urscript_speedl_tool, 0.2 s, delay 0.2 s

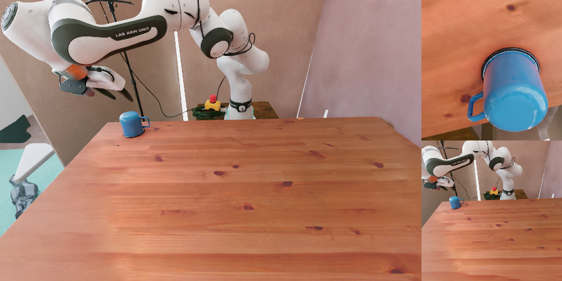R -342 257 692, 25 77 59, -92 0 38, 83. Camera 413, -2 55 83, 100 4 0

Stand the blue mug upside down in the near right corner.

speedl(in_tool([-0.002, -0.002, -0.006, 0.00, 0.02, 0.00]), a=5)
rq_move(0)
